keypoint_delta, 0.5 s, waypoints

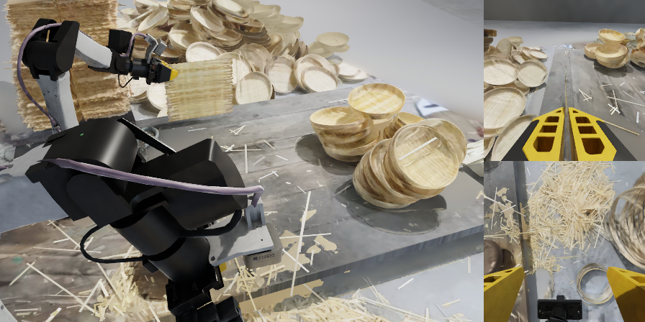R -20 435 340, 45 88 13, 23 3 -97, 94. L -215 541 1277, 91 28 31, 32 -2 -95, 2. Camera 738, 0 57 82, 100 0 0

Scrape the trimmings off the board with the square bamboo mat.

L501518500496505506499505498
